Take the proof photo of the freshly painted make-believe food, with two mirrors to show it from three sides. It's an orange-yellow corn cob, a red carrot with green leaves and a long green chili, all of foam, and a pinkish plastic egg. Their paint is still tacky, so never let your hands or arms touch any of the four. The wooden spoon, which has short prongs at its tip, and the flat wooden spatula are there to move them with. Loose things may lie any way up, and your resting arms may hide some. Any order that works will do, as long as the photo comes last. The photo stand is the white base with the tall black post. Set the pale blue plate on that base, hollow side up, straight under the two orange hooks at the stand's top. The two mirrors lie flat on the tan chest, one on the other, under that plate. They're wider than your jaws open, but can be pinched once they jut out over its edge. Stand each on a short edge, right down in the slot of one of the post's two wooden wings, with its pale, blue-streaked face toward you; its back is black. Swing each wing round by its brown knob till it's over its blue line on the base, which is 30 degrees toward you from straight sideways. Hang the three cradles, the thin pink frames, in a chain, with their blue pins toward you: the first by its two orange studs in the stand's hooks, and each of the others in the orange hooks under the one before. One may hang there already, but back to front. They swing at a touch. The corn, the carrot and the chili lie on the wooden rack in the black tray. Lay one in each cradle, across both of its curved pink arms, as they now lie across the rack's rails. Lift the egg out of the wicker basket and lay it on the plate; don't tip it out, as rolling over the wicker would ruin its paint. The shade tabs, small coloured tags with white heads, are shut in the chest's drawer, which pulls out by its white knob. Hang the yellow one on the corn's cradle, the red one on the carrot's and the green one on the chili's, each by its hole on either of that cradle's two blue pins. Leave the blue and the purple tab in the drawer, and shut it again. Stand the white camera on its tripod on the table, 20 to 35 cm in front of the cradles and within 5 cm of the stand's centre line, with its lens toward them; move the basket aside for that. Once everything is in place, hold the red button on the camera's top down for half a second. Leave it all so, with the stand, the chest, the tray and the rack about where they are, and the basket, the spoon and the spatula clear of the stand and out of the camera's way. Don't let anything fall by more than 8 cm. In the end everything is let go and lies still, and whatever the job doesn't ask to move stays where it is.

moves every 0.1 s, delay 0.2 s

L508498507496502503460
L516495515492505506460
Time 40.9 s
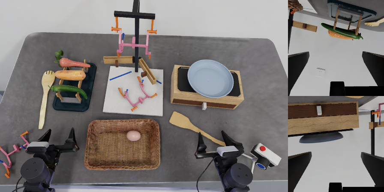C562 R567681311487519597401491489088 L430684313506524597403523500087

L522484529491505509466
L526475540491505511485
L525476551492502512495
L523480558493500512500
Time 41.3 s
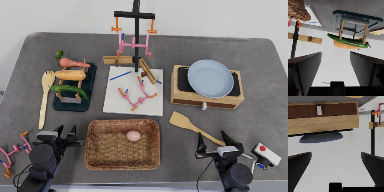C562 R567681311487519597401491489088 L438684321510542590401514504040

L522487561496498510500
L524490561498497508500
L526495560500496506500
L529497559501496505500
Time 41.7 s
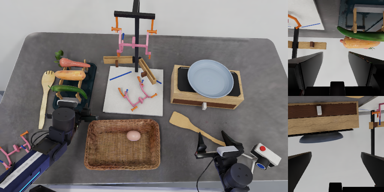C562 R567681311487519597401491489088 L448680343503552585400501503040

L532501556503496503500
L536502555504496501500
L539505550506496500500
L541507546507496499500
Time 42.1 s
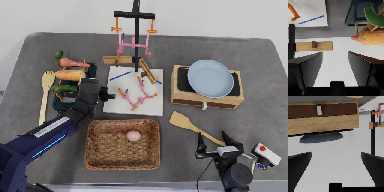C562 R567681311487519597401491489088 L460682364498552586400496500040

L532508540506496498500
L522509537505497498500
L510508531504497499500
L504508526
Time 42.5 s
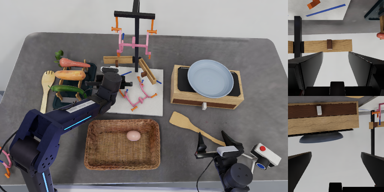C562 R567681311487519597401491489088 L472686378496547588400497497040

L499504516
L499501508
L501500504
L502500503
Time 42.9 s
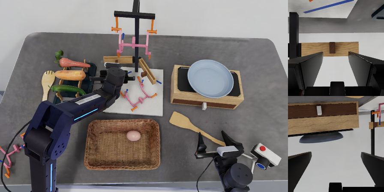C562 R567681311487519597401491489088 L473688385495545589400498495040

L502500503
L501500502
hold
hold
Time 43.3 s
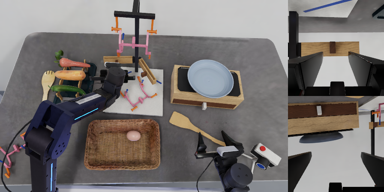C562 R567681311487519597401491489088 L474688386495545589400498495040

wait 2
L500504506
L499508512
L498512516
L498512517
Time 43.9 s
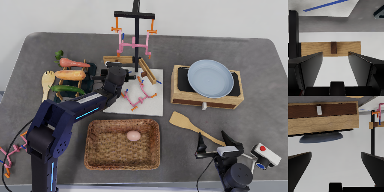C562 R567681311487519597401491489088 L474690388494544589400498495040

L499511516
L500511515
L501506509
L500503503
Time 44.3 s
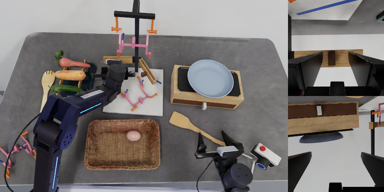C562 R567681311487519597401491489088 L474694394494544589400498494040

L500500501499502499460
L501500501499502499460
L500500500499501499474
L496500500500499501489
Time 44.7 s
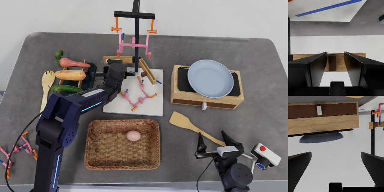C562 R567681311487519597401491489088 L475695395497545589400499497012

L496500500500499501489
L496500500500499500489
L497500496500492501490
L500500491500486501490
L498500489500480501490
L499500488500480502490
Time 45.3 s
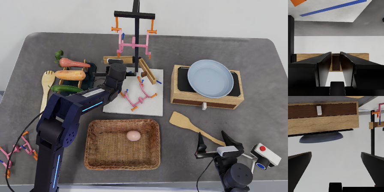C562 R567681311487519597401491489088 L475695394491545589400499491012

L499500488500480502490
L500499489501480502490
L500499489501481502490
L500499490501482502490
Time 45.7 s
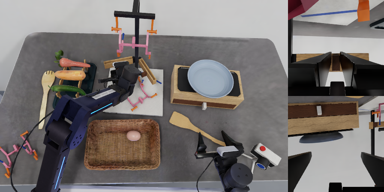C562 R567681311487519597401491489088 L477695390474545585404499471012

L498499494500488502490
L496499497500493502490
L494499499500497502490
L494499499500498502490
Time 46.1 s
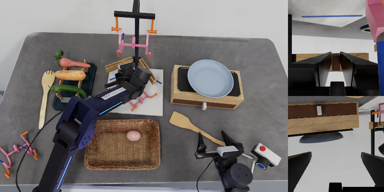C562 R567681311487519597401491489088 L479695387460545580410499455012

L495499499501498502490
L495499499501498502490
L495499499500498502490
L495499499500498502490
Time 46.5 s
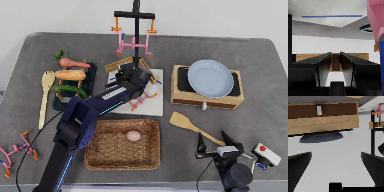C562 R567681311487519597401491489088 L479695387460545580411499455012

L496499499
L496499498
L496499499
L496499499
L497498499
L497498499501498502525
L497499499500499502525
L498499500500499501519
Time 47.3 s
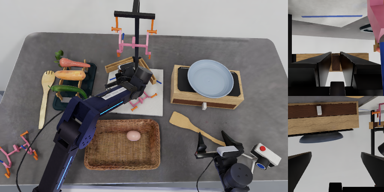C562 R567681311487519597401491489088 L478695387458544579411497454016

L506502502500503496500
L508503503500503496500
L508503502499503496500
L507503502499503497500
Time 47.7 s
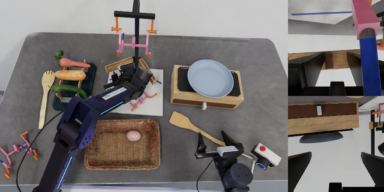C562 R567681311487519597401491489088 L476694387454541578413495451035

L511499491499503498500
L514492481
L517483469498504500492
L514478463498506502492
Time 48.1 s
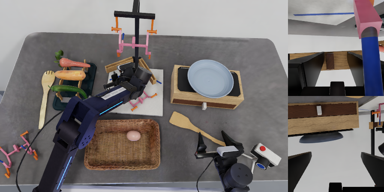C562 R567681311487519597401491489088 L478693384457544579411496454035

L506469456496513505495
L501462452494520508500
L499449458499523508500
L498442464503523508500
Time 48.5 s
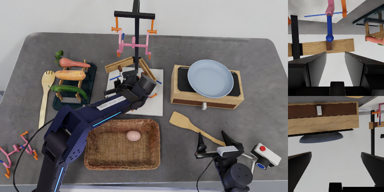C562 R567681311487519597401491489088 L481684370464546581407490465028

L498439470509521508500
L498436472512519507500
L501434473516516503500
L503433473519513499500
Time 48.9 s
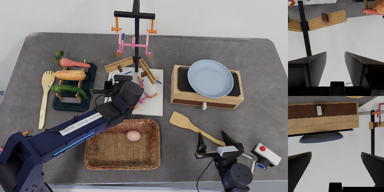C562 R567681311487519597401491489088 L479662356483538591402483489028

L510437473520511494500
L514439472520509489500
L514454490516507489500
L511467508512504490500
